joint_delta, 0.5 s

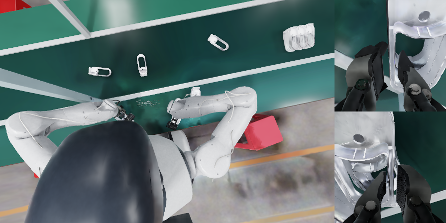R joints -7 -39 -34 -122 -78 -50 42, 223 -188 66, 0 0 -100, 55 84 0, 12. L joints -8 -57 48 -106 68 -34 -26, 296 192 65, 0 0 -100, -67 74 0, 11. Camera 176 -120 1069, 6 -2 -100, -20 -98 0

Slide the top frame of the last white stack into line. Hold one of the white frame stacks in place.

R598459417518405494362488 L491505498492490494496489
